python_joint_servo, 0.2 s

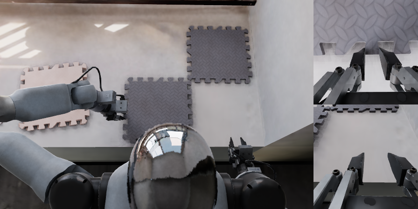R joints -135 71 41 129 20 3 3, 228 -298 80, 85 0 -53, 0 -100 0, 39. L joints 145 33 -72 -111 -44 17 25, 337 165 32, 0 -40 -92, -100 0 0, 24. Camera -20 21 1234, 32 0 -95, 1 -100 0
right.servo_j([-2.357, 1.238, 0.708, 2.255, 0.340, 0.049, 0.060])
right.gripper.move(0.039)
left.servo_j([2.523, 0.580, -1.256, -1.935, -0.760, 0.291, 0.439])
left.gripper.move(0.024)

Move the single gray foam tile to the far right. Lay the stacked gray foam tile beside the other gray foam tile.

right.servo_j([-2.359, 1.238, 0.708, 2.255, 0.346, 0.049, 0.061])
right.gripper.move(0.040)
left.servo_j([2.539, 0.602, -1.260, -1.906, -0.759, 0.273, 0.442])
left.gripper.move(0.000)
